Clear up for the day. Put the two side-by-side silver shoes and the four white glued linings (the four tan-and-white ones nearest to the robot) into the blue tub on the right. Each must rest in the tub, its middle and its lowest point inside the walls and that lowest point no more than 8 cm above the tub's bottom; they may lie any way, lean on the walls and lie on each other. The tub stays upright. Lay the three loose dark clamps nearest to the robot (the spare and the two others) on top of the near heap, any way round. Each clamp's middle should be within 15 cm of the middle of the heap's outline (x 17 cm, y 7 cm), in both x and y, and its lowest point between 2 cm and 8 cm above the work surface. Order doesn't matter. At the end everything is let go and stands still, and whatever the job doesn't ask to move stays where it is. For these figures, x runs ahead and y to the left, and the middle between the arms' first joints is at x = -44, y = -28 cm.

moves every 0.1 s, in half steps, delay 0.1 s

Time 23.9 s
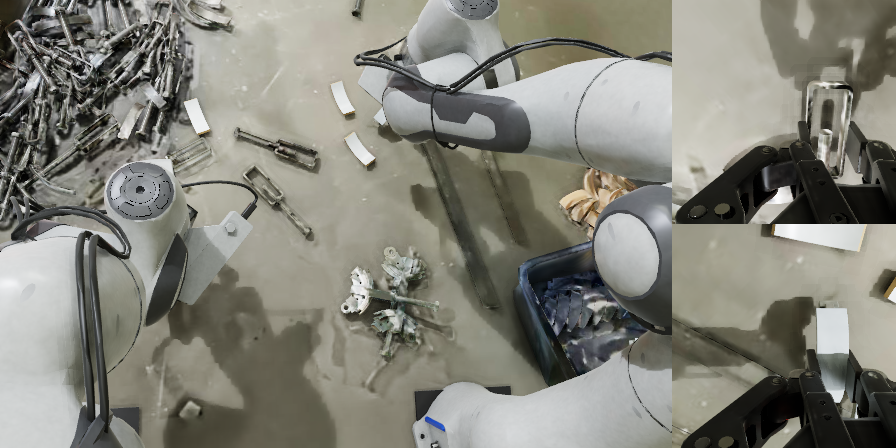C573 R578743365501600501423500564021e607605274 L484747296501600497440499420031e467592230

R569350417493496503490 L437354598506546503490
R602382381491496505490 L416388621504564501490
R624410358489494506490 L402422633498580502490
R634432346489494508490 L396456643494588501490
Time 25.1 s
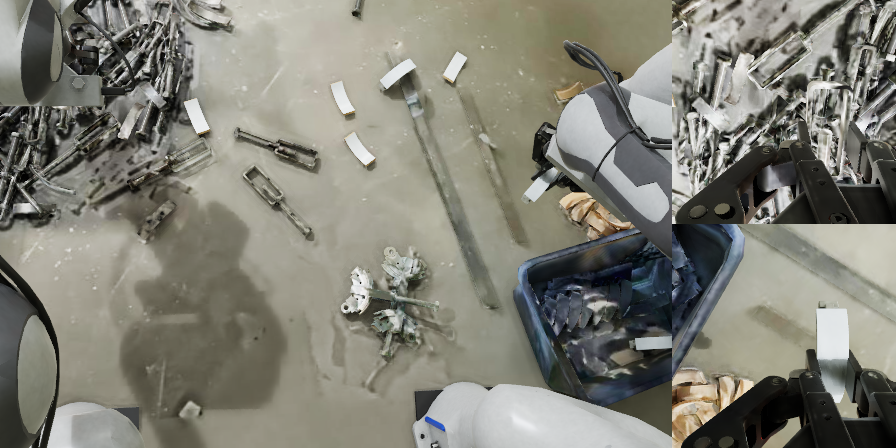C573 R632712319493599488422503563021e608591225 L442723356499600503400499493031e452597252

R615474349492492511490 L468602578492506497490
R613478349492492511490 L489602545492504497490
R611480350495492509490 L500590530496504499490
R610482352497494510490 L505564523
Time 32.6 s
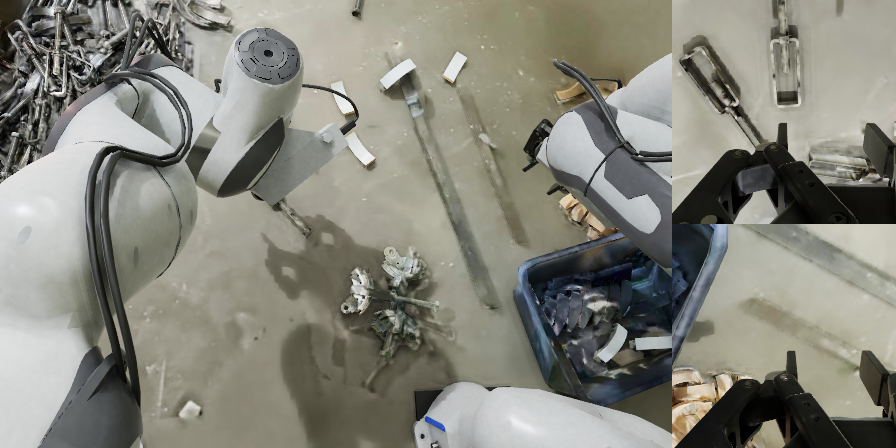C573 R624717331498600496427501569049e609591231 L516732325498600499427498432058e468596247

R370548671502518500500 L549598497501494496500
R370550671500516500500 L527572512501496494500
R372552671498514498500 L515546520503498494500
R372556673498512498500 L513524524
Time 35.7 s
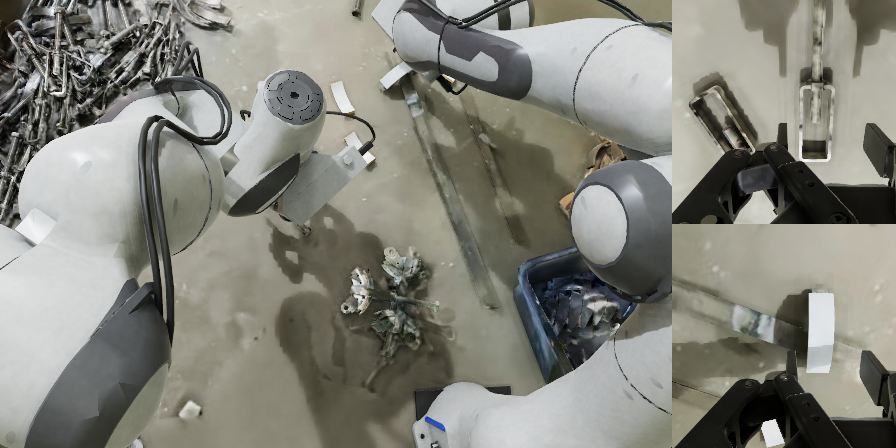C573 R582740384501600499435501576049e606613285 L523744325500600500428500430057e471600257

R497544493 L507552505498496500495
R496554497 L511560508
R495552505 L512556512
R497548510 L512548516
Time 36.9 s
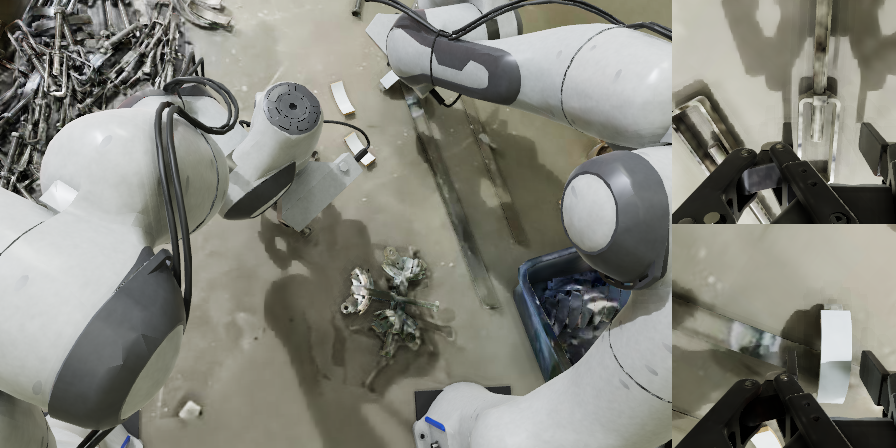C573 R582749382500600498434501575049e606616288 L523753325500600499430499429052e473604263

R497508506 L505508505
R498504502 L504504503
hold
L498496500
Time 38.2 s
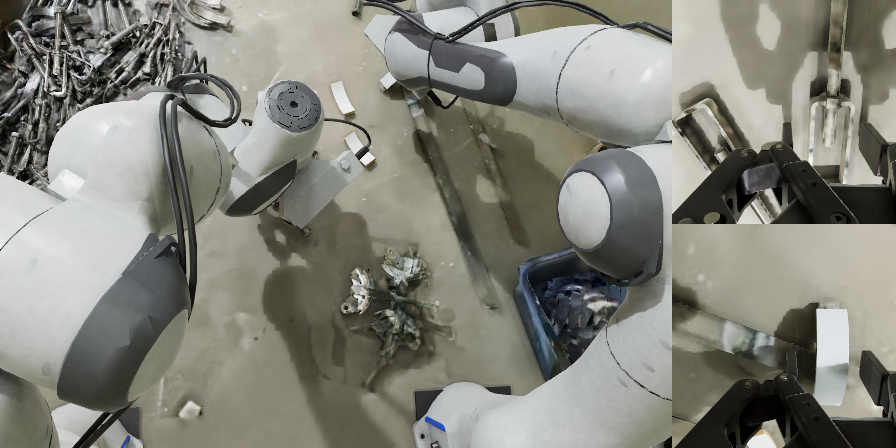C573 R582751383500600500435501576047e606617289 L524754326500600499430500429050e473605265

R500498500500500500460 L498496498500500500460
R500498500500500500462 L499496496500500500461
R500498500500500500471 L499498496500500500470
R500498500500500500478 L499498496500500500470
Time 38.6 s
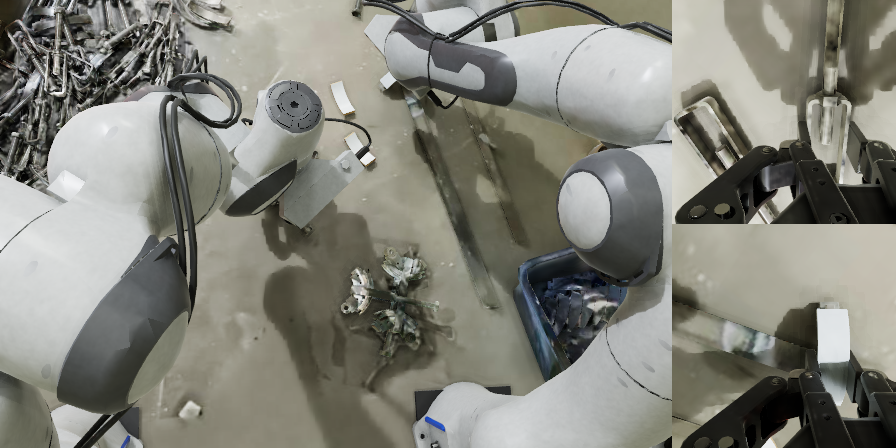C573 R582751383500600500435501576021e606617289 L524754326500600499430500429031e473605265

R500498500500500500479 L498498498500500500470
R500498500500500500479
hold
hold
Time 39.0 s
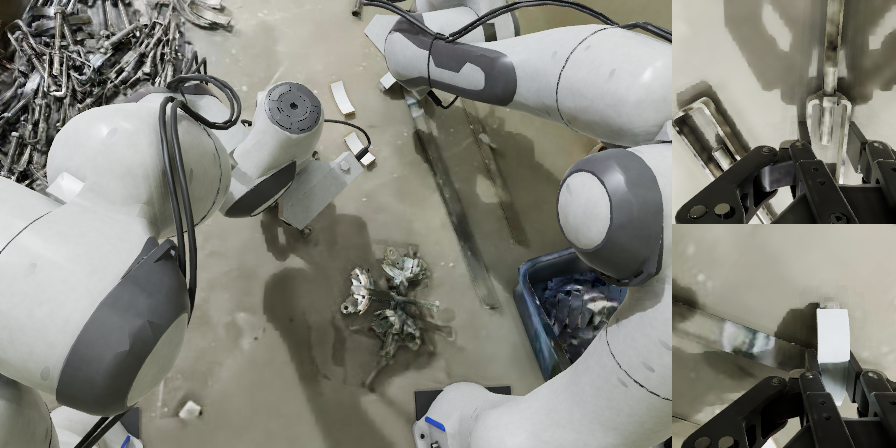C573 R582750383500600500435501576021e606616288 L524754326500600500430500429031e473605264

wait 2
R500474498 L502474500
R500448498 L500448500
R506400489 L484400510
R510362475 L465362517498506502490
R534360434493498503490 L420358547498524502490
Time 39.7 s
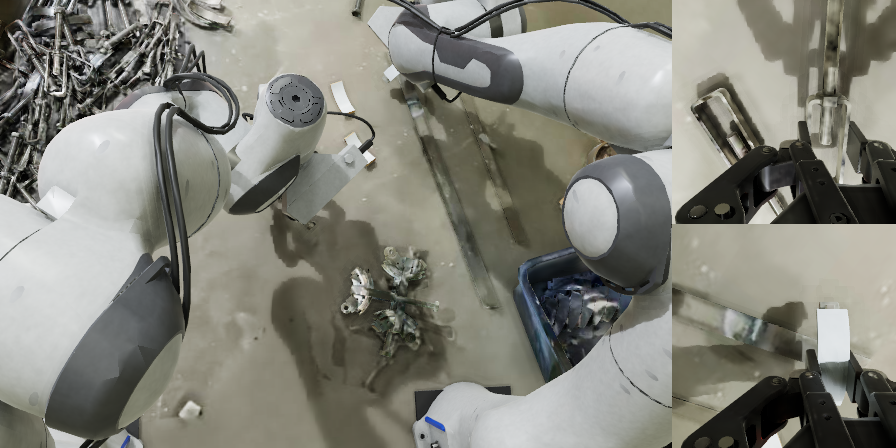C573 R583740384502600501435500576021e606612283 L524744328501600501430501428031e471601258

R554376393493498505490 L385372570497538504490
R576410351491494509490 L358406590495556503490
R592438325488492512490 L350436602494568501490
R598454312486490514490 L351464610492576499490
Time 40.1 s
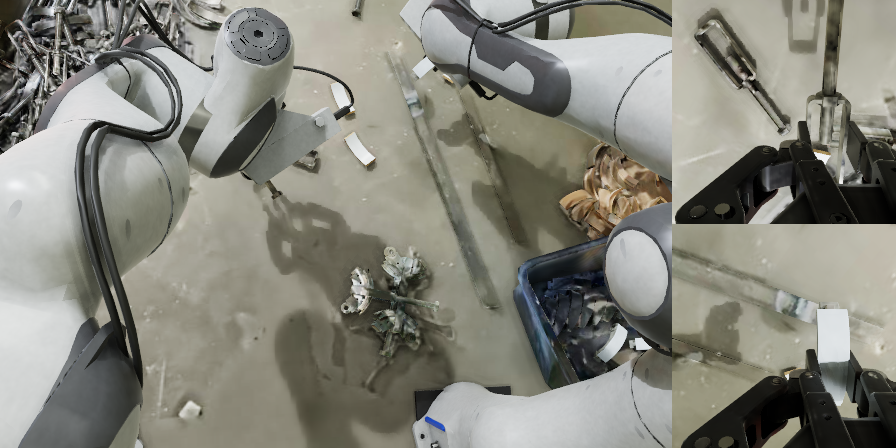C573 R593724371501600499435501576021e608601268 L504726340499600503416500446031e466596249

R598460310486488516490 L354478614492580499490
R598462314486486516490 L359492619492574499490
R595462318485486518490 L363502624490568497490
R596464324487484520490 L362514628490550497490
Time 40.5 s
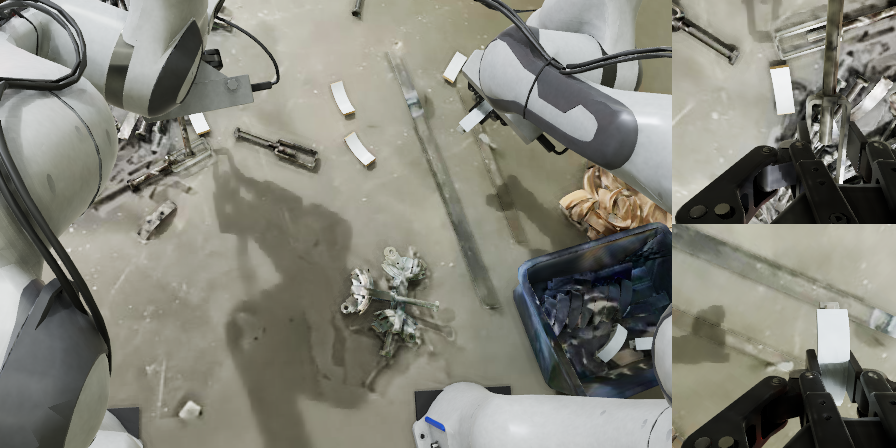C573 R610719346496600491431504572021e610593249 L480721356498600504402499480031e460597253

R596464328487484520490 L360522631490536497490
R599468334487484520490 L364536628490522497490
R598472338489484523490 L369548624490514499490
R601476345489484521490 L403582597490510499490
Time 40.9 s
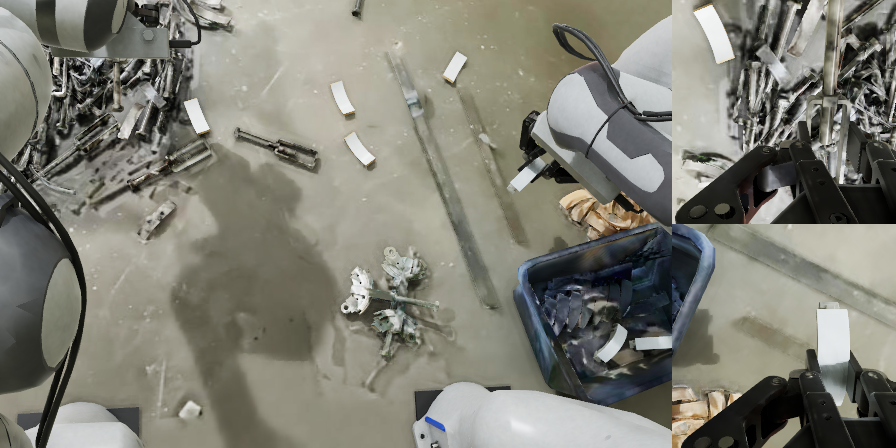C573 R628715321490598482426505568021e611591232 L459722372499600503400499492031e454603263

R607480348489484519490 L435610573492508499490
R611482348490486517490 L469616546492506497490
R613484351492486515490 L489608533494506497490
R609486348494488513490 L494582527496506497490
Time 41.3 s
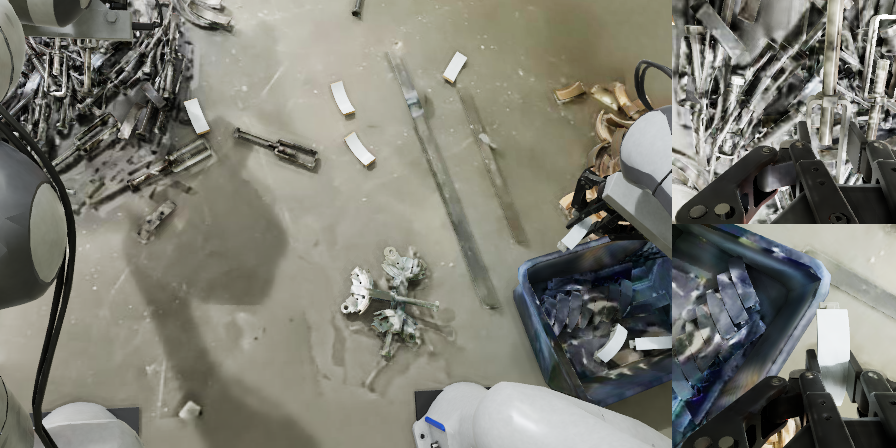C573 R646713299483595475423503564021e610591221 L451735378499600501400500494031e450610273

R605486347496488512490 L492560525
R584490338499490508490 L491538523
R565492332499492506490 L491526521
R533514353501494504490 L491518519
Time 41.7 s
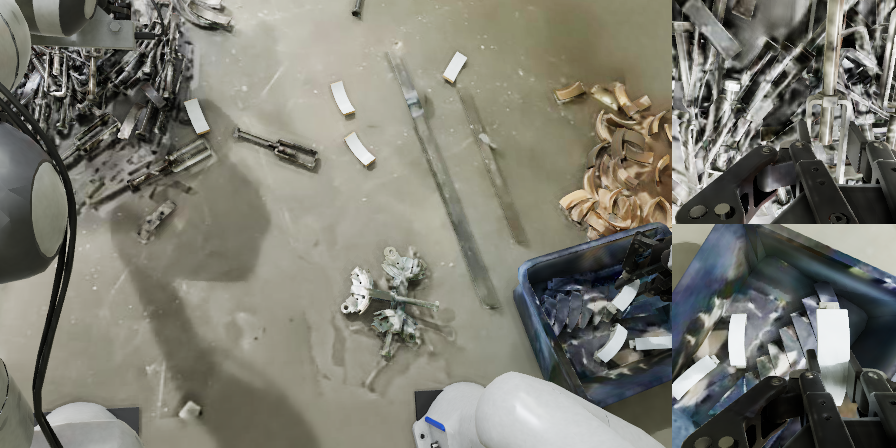C573 R662712275481594471421503562021e608592212 L452741379500600500400500494031e449614277

R509534380504494503490 L491518519
R494568428504494503490 L491518517
R495596467506494501490 L492518513
R497606490504494501490 L495516509
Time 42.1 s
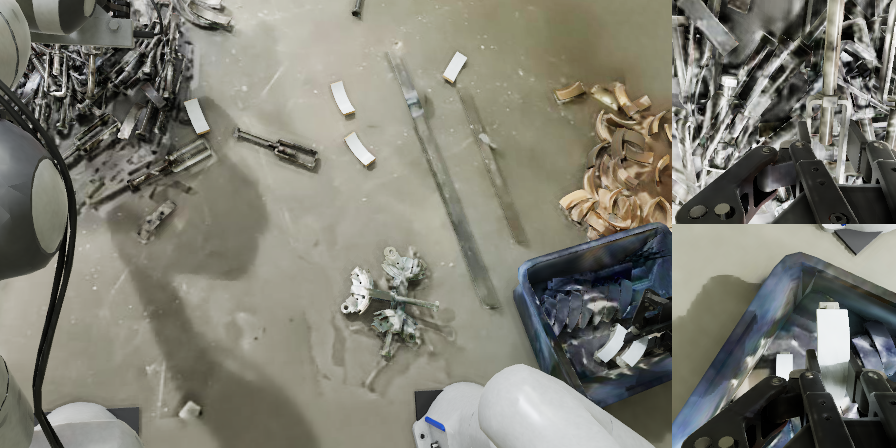C573 R662720260480594472421502562021e605594207 L451742380500600500400500495031e448615278

R503606496502494502490 L497508506
R508594497
R514584498 L500496498
R516570498 L501494494
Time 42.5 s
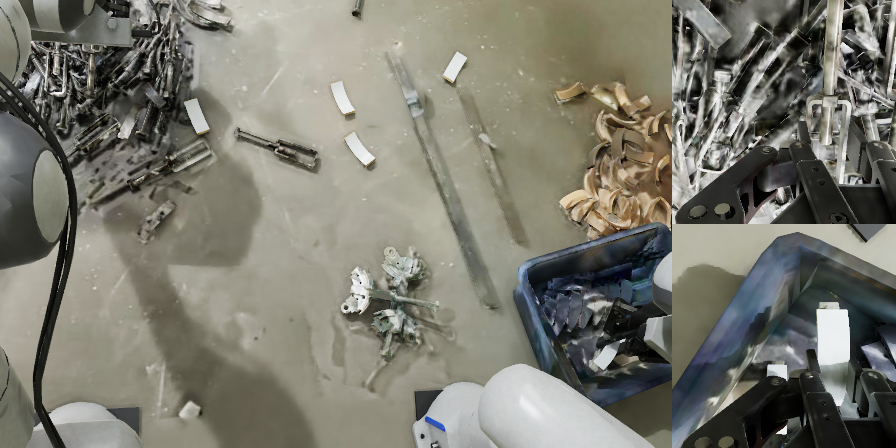C573 R661734260480594473421501561021e611592214 L451744382500600500400500496031e448617280

R514562500 L499494494
R512554500 L499496492
R512548502 L501496492
R510534501 L501496494
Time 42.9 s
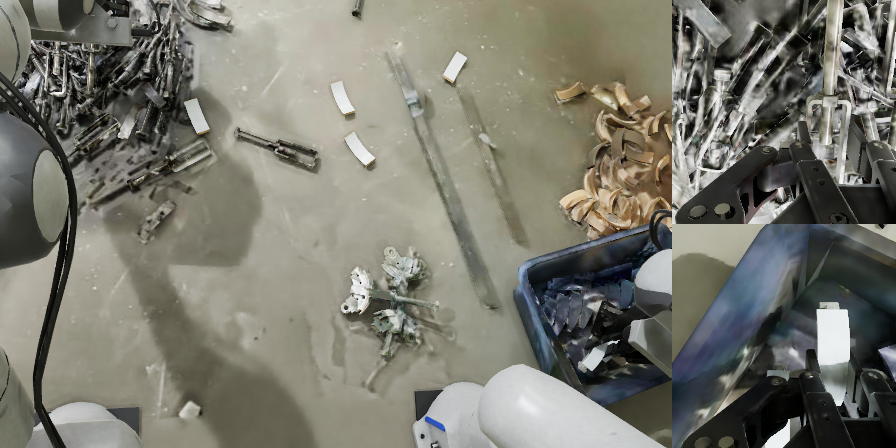C573 R662742259481594472420502561021e617591223 L450744382500600500400500496031e448617280

R510520503 L501496494
R509512505 L501494496
R509506505 L501494496
R509504507 L501496496
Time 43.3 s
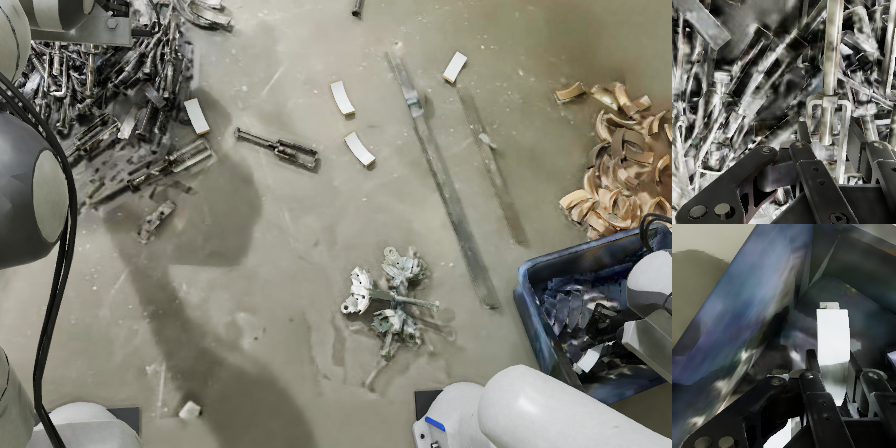C573 R662744259481594471420502560021e619591226 L450743382500600499400500496031e448617280

R509504505 L501496496
R509502505 L501500496
R507502505 L501500496
R503502505 L501502496
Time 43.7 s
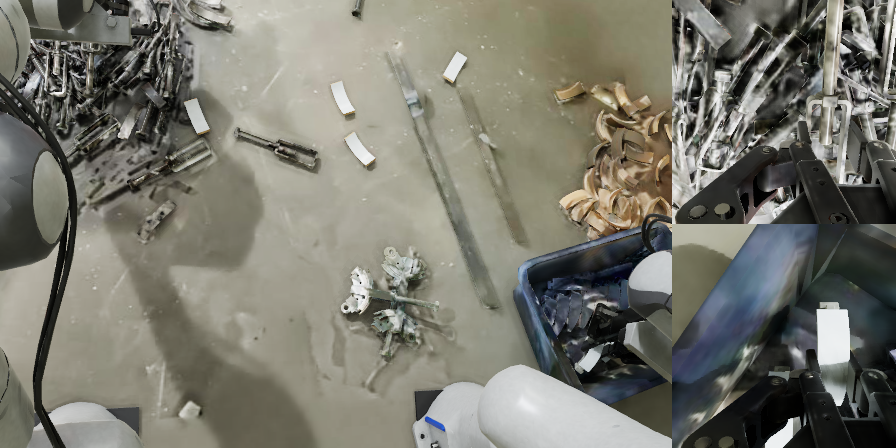C573 R663744259480594472420501559021e619591227 L450743382500600500400500496031e448617280

L501502496
L501502496
hold
hold
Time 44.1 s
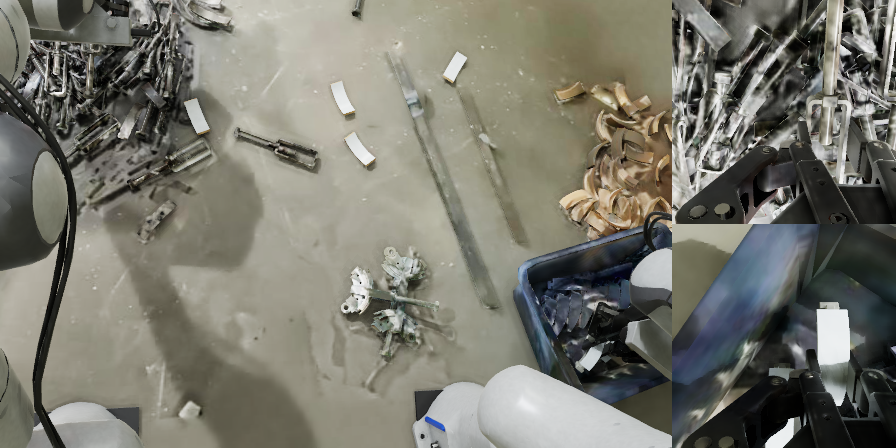C573 R663745260480594472420500559021e620591228 L450743381500600499400500496031e448616279

hold
hold
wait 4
R500498500500500500514 L502500502500500500514
R500496500500500500513 L502498502500500500513
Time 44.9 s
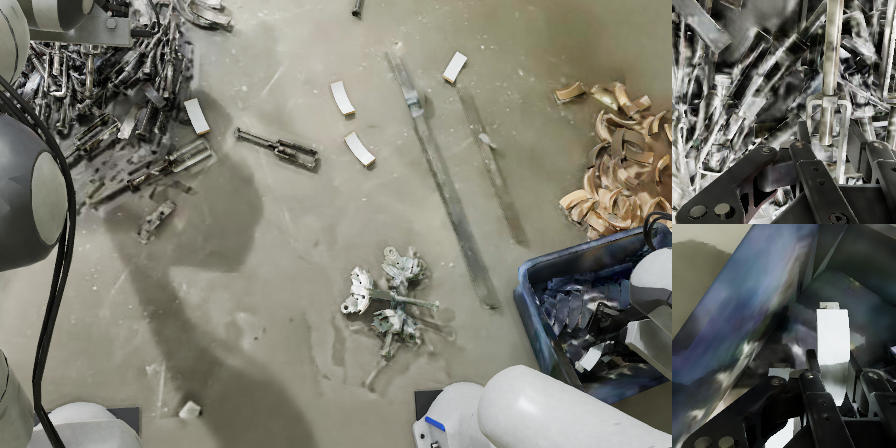C573 R663745260480594472420500559021e620591228 L450743381500600499400500496031e448616279

R500472500500500500513 L502472502500500500513
R500448500500500500507 L502444500500498500507
R497394504 L526420488
R497350508 L551404471
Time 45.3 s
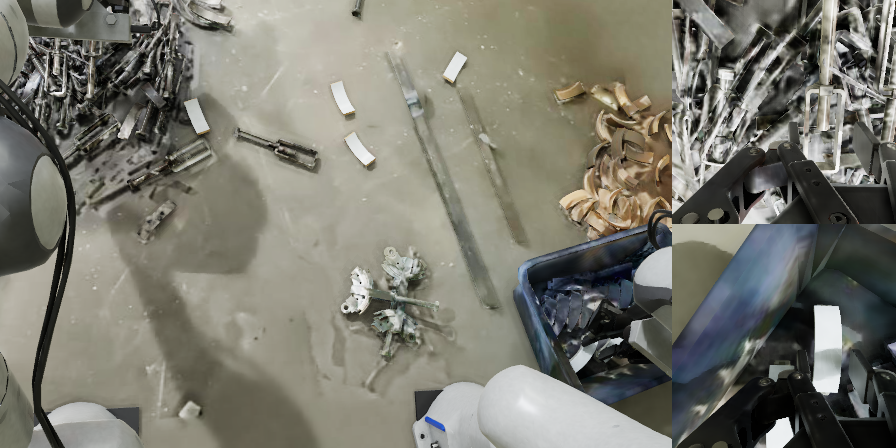C573 R663740260479594472420500559034e617591223 L451737382499600501400499497044e449614276

R494338542 L601420444498480500500
R492344572 L641442419498464500500
R473384613503502494500 L670470401496438499508
R461424642501500494500 L679488395496420497508
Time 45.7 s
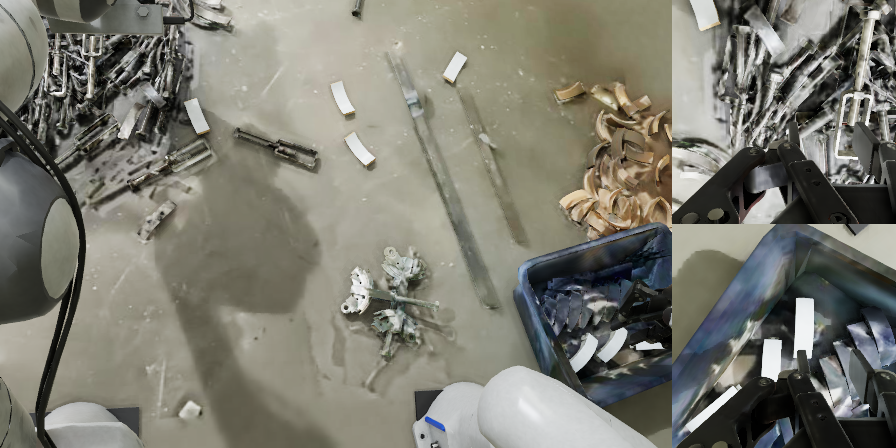C573 R663718270480595476419498558034e609592212 L468726374499600500401499483045e455607269

R445466656501500494500 L674498398498404498513
R437492659499500494500 L665504405500394498506
R434510660499500492508 L663512410502390498505
R436522664501498490508 L662516414502388498500
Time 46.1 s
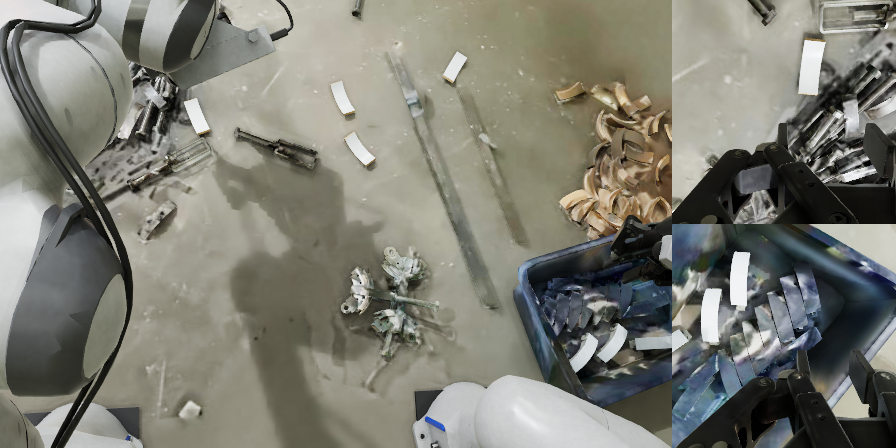C573 R653712294483597480417497556035e611592216 L496726359499600498421498439058e464602262

R435530666506498489512 L661526418504398499500
R433534668508498487505 L663532421504406499500
R433536668508498487508 L648556430502432498500
R433536670508498487500 L632578440502452500500
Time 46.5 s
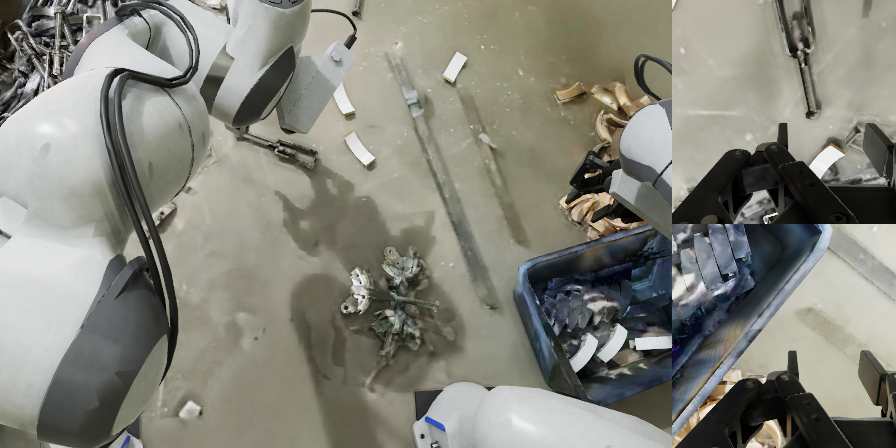C573 R641715319489599487415498553048e613591230 L521730344500600498457498410058e472602259

R435538672510498489500 L585592470502472500500
R436542677510500489500 L548602493502482500500
R440544677509500491500 L518578513504490501500
R440548679507500491500 L503552521504492501500
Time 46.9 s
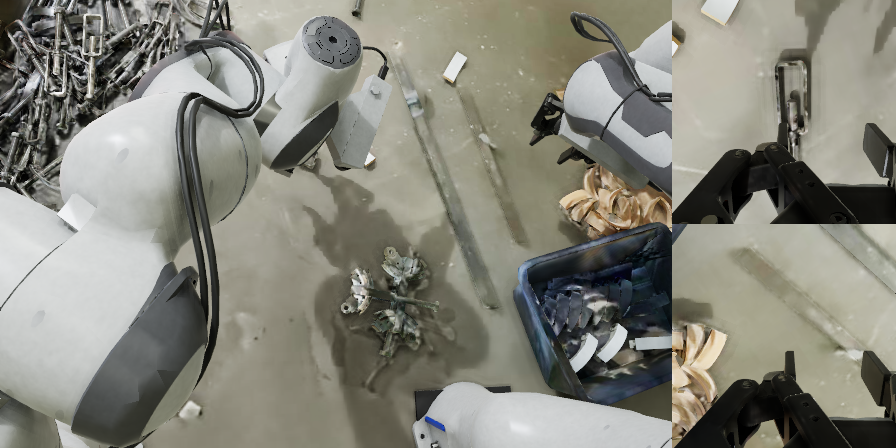C573 R631719344495600494413499550051e614593247 L532741337500600498466498406058e477604261

R439550681505500491500 L503526523504494501500
R441554683505500491500 L507512521
R445562684503500490500 L509508520
R449570685501500490500 L512508518
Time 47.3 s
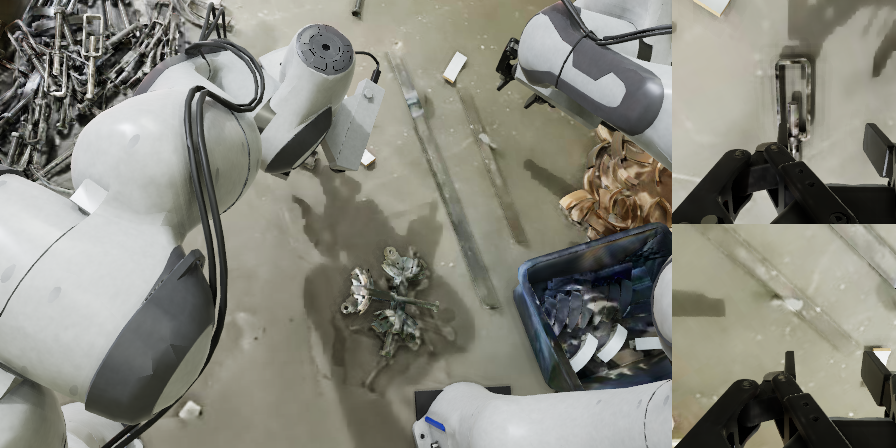C573 R620723369497600500412498548051e613600266 L531743338500600498468498405058e478606264

R458594666499502492500 L510508516
R465616646499502494500 L508508511
R481620600497502493500 L505508509
R495612564497504493500 L503506507
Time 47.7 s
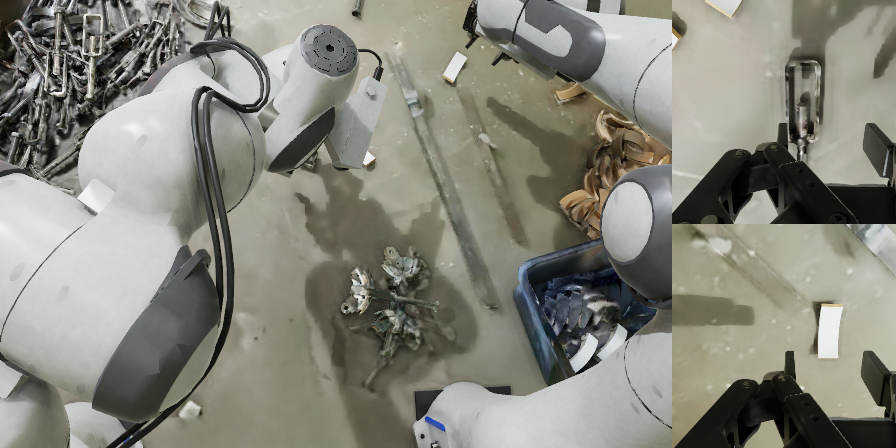C573 R612735390498600501412498548051e612611283 L532744340500600500468500405058e479606264

R503576537497504493500 L499504504
R505540521499504494500
R506514515
R505504509
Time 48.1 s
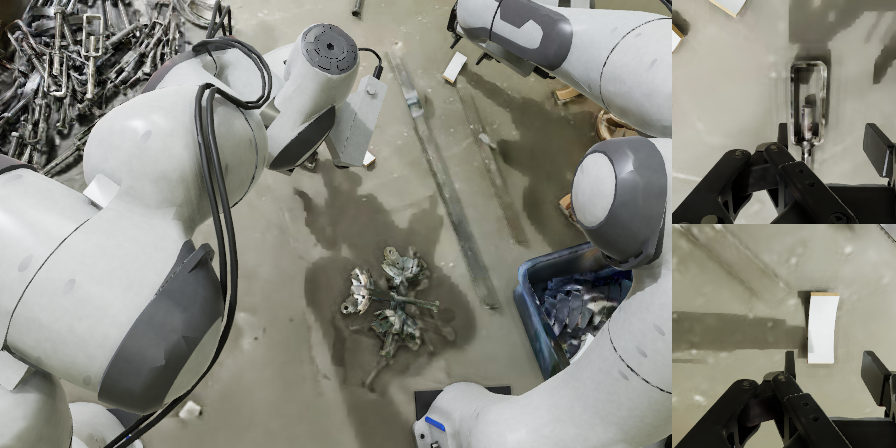C573 R612744394498600500412499548051e611619290 L532745341500600499469499405058e479607265

R505504505 L500496498
R506508501 L500496498
R502510498 L500496498
R500508500 L498498498
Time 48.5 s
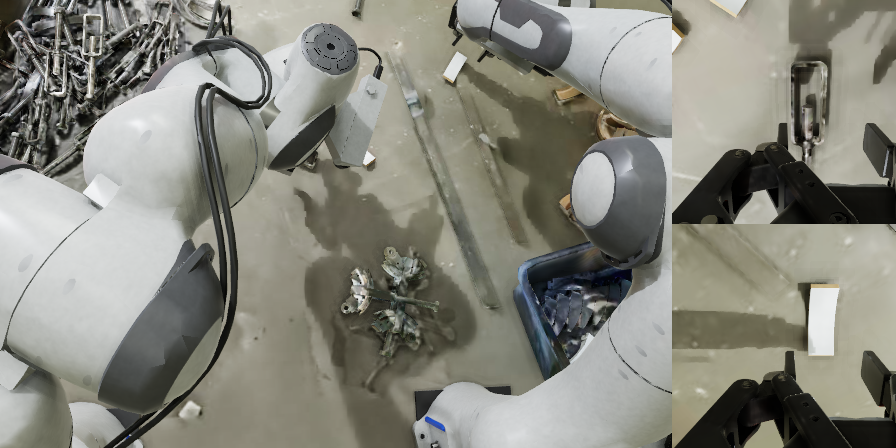C573 R613744394500600500413500549051e611619291 L532745341500600499469500405058e479607265

R498506500 L499498496
L499498496
L499498496
L499498496
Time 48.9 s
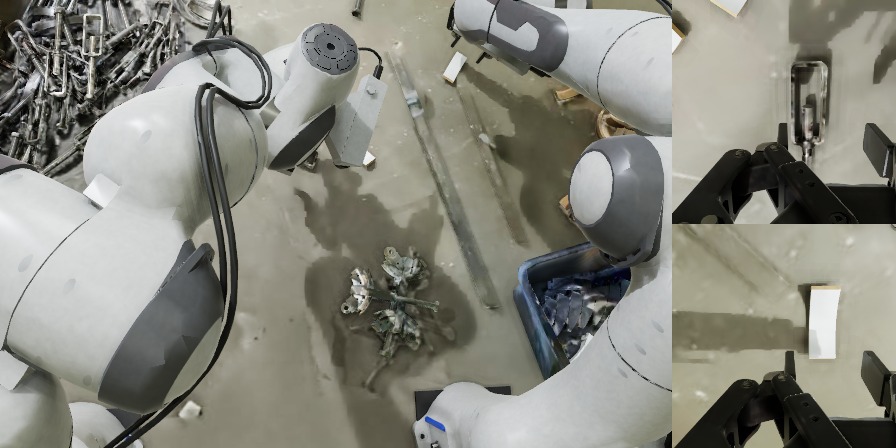C573 R613745394501600500413501549051e611620291 L532745341500600499469500405058e479607265

L499498496
L499498496
L499498496
R498520498 L503510507500498500500
R498540498 L508524517500496500500
R498552498 L507538521
R498554502 L509550523500494500500
R499544506 L509552522
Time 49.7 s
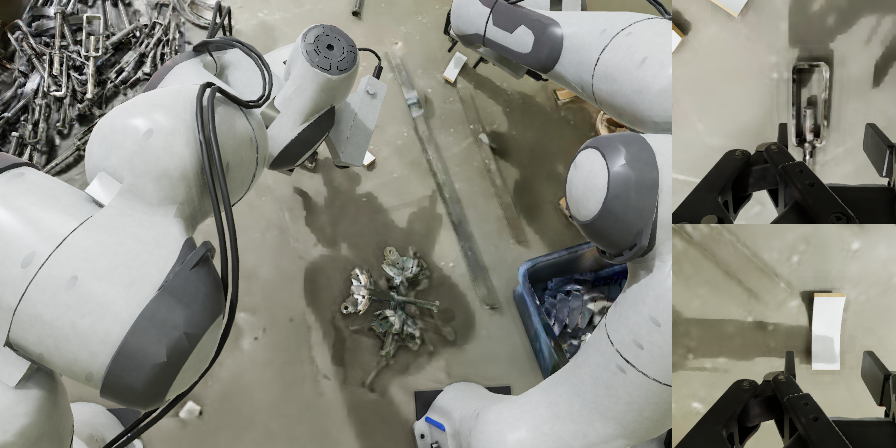C573 R612751393501600498413502549051e611622293 L533747341500600499470500405058e480608266

R499530508 L507550519
R499516510 L507540519
R499506510 L508532517
R499500510 L506522517
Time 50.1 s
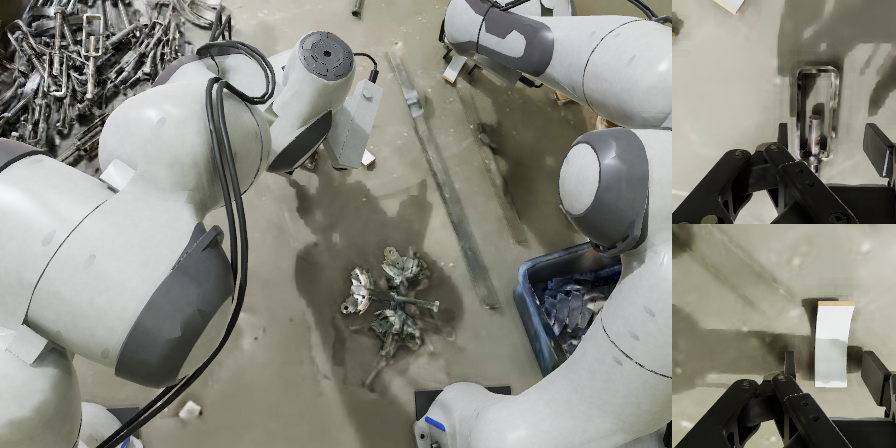C573 R612755393501600498413502549051e611624294 L533752342500600499470499405058e481611269

R499500508 L506516517
R499500506 L506514517
R499502504 L504512515
L504512515
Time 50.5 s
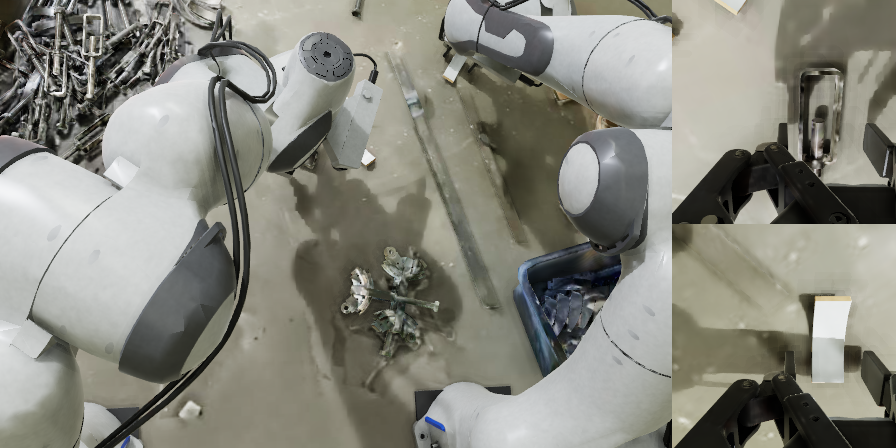C573 R612754394501600499413501549051e611624295 L533752342500600499470499404058e481611270

L504512515
L504512513
L503510508
L503506505
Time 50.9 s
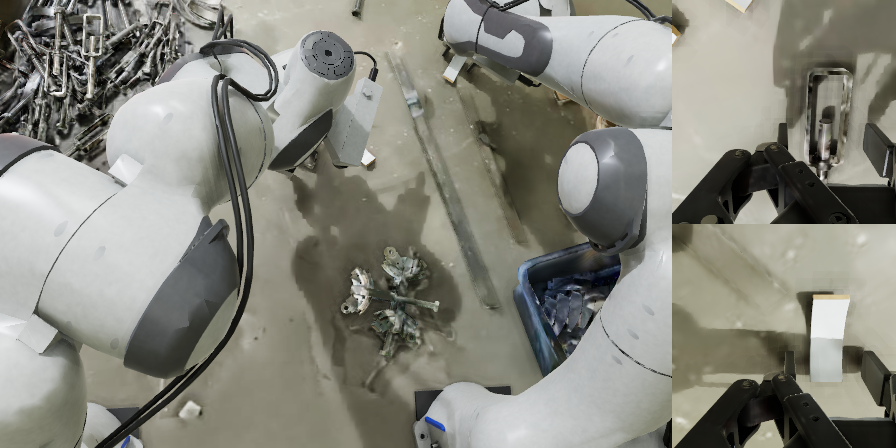C573 R612755394501600500413501549051e611624295 L533754343500600499471499404058e482612271

hold
hold
hold
L498496498
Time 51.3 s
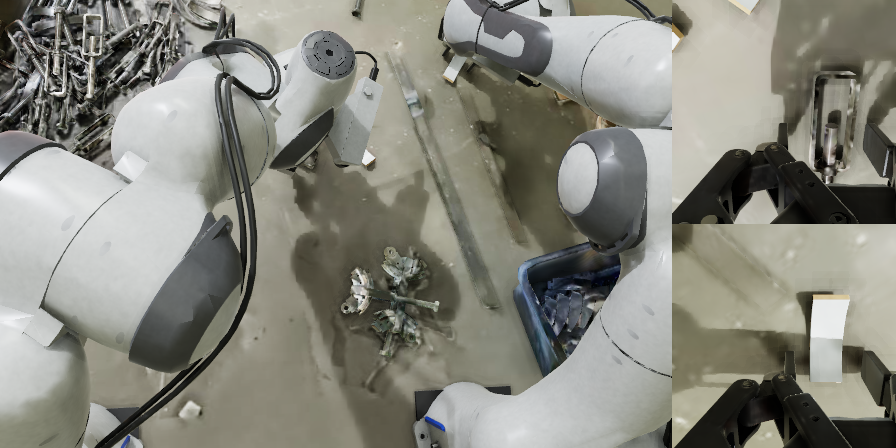C573 R612755394501600500413501549051e611624295 L534754344500600499471500404058e482613271

L496498497
L496498497
L496498497
L498498498
L498498498
L498498498
R502498498500500500460 L498498498500500500460
R502498498500500500460 L498498498500500500460
R502498498500500500460 L498498498500500500460
R500498498500500500460 L498498498500500500460
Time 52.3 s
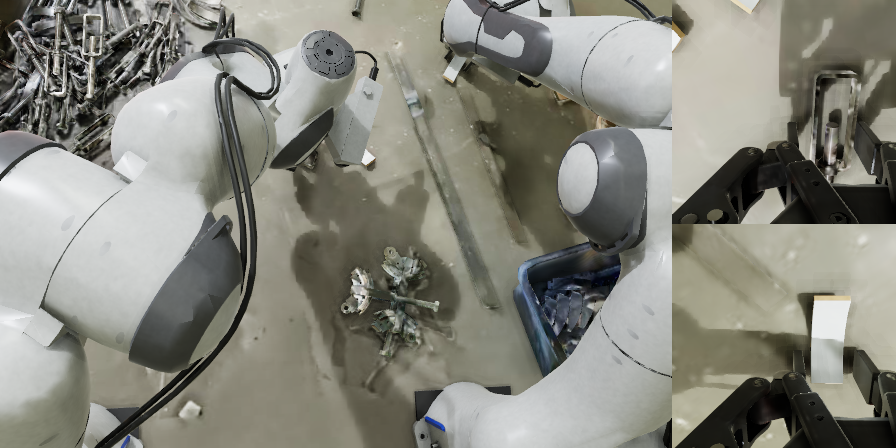C573 R612755394501600500413501549031e611624295 L534754344500600499471500404036e482613271

R500498500500500500469 L498498498500500500464
R500498498500500502477 L498498498500500500470
R500498498500500502477 L498498498500500500470
R500498498500500502477 L498498498500500500470
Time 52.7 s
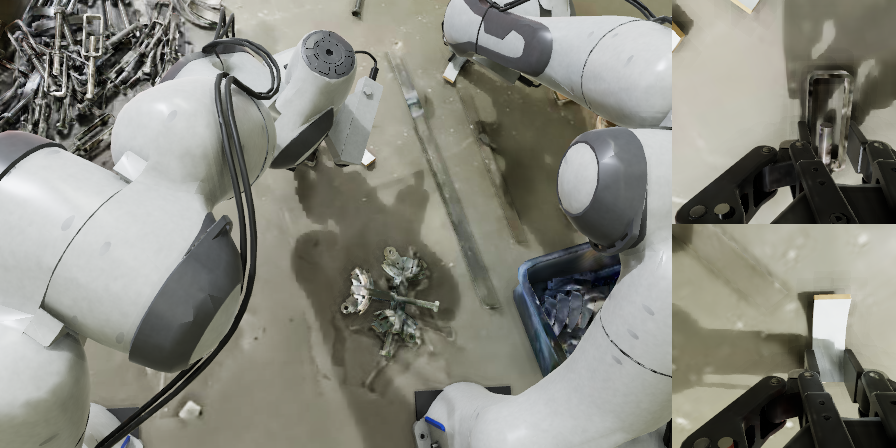C573 R612755394501600500413501549023e611624295 L534754344500600499471500404031e482613271

L498498498
L498498498
L498498498
L498498498
R498472498 L498472498
R498446500 L498446500
R509404481 L485398504500506500490
R520372458498498502490 L469360506498514500490
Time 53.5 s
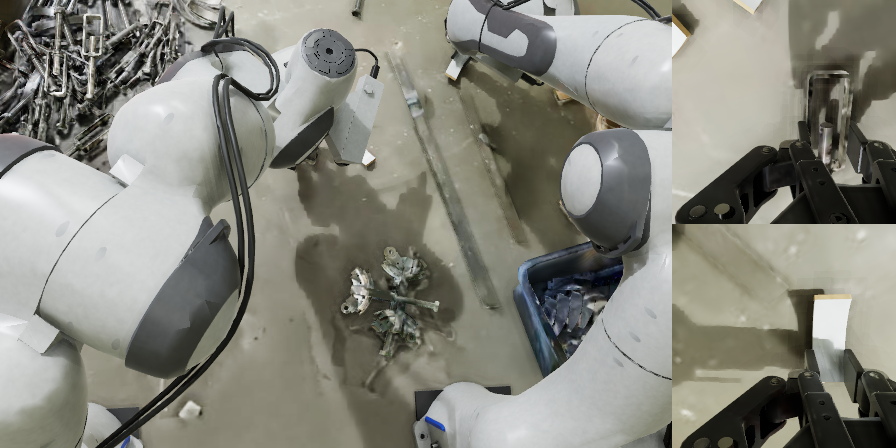C573 R613750395501600501413500550023e612621291 L534750345500600501471501404031e480610268

R547370412496496501490 L429356516496544501490
R569380373496492501490 L396368523494570499490
R586406341494490501490 L375406526494588499490
R590424323494488501490 L371440528492598499490
